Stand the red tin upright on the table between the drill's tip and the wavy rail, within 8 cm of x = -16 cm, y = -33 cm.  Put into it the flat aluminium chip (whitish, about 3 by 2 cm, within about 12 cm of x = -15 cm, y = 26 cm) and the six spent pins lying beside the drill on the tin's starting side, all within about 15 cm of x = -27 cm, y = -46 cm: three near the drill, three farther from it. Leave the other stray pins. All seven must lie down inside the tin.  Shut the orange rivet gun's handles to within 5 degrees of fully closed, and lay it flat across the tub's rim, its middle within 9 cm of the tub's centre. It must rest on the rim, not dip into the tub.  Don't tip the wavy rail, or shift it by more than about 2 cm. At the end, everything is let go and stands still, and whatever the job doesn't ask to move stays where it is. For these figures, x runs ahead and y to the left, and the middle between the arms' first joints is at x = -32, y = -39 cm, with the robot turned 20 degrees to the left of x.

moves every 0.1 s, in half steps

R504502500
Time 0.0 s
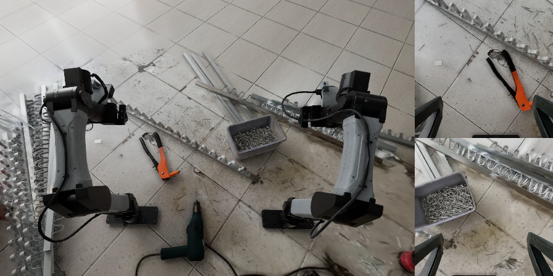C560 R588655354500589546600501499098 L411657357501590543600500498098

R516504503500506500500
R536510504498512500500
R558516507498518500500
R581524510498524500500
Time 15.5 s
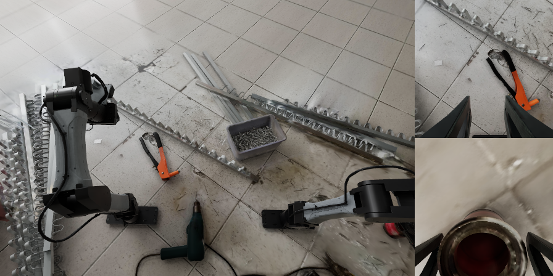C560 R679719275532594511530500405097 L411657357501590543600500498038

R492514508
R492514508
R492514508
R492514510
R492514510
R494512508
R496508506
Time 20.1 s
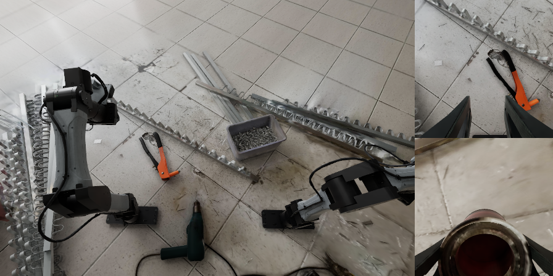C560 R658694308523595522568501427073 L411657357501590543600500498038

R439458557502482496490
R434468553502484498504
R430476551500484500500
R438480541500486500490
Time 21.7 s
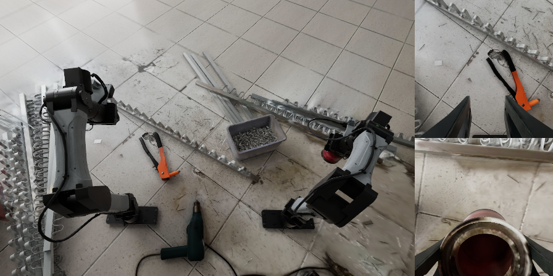C560 R619690342511595530592502461073 L411657357501590543600500498038

R432486533502486494490
R429486531502486494504
R429486527504486494500
R429486523504486494490
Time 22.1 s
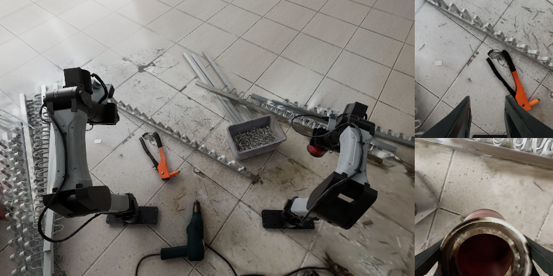C560 R608690348507595531596502471073 L411657357501590543600500498038

R431486517504486494490
R429486517504486494490
R428486511504486496490
R428486507504486496490
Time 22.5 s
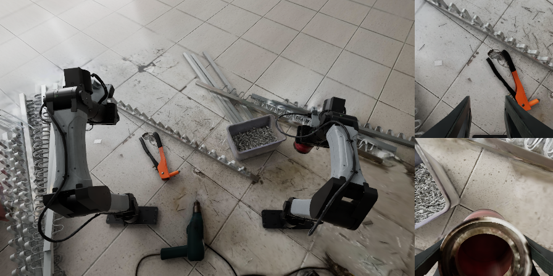C560 R593690353503595531599502484073 L411657357501590543600500498038

R428486501506486496504
R428486497506488496500
R430486493506488496490
R432486493506488496490
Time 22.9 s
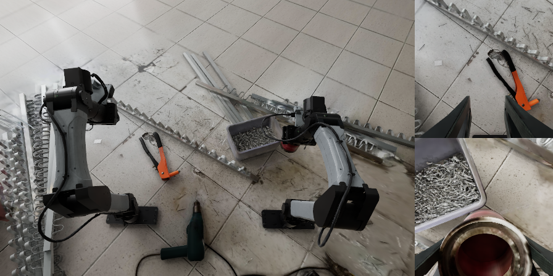C560 R579689353499595532600502496073 L411657357501590543600500498038

R433488489504488496490
R435488487504490496504
R435488485504490496500
R437488483506490496490
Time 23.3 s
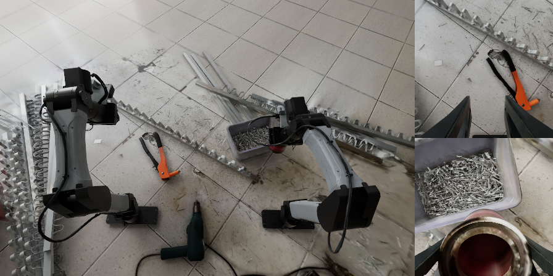C560 R566690352496595531600502507073 L411657357501590543600500498038

R437486483506490496490
R439486483506490496490
R437486483506490496504 L488514505498490498500
R437486483506490498500 L476528509498478498500
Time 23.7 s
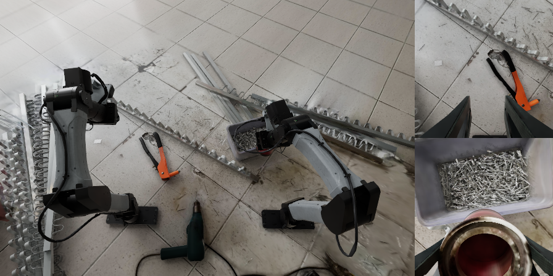C560 R553690349493595531598501517073 L411658357501590543600499500038

R435486485506490498490 L459550516496464496500
R433486487506490498490 L445562521494452494500
R431486487506488498490 L435564525496444494500
R427482489508488498490 L433564529498442494500
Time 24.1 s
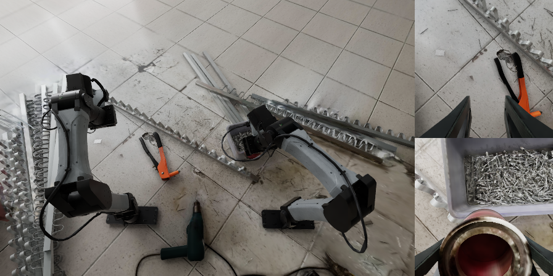C560 R540690345490595529596501528073 L404668359495592538598496521038

R425480488510488498504 L433566531496442494500
R423480488510488500500 L435564529496442496500
R450480494510494500490 L451544522498456498500
R450480494510494502490 L453546518498456498500
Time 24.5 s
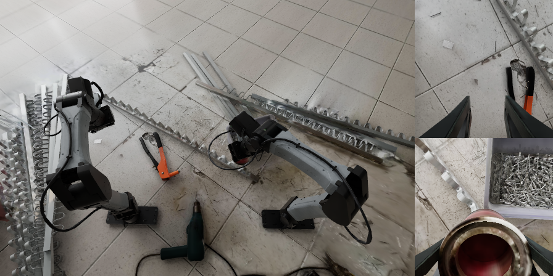C560 R529691341488596527593501537073 L397676363490594534591495542038

R442480493510492502490 L449548518498454498500
R446478497510492502504 L455546514498460498500
R437480491510488502500 L453552514496458496500
R435480489510488502490 L453550514496456496500
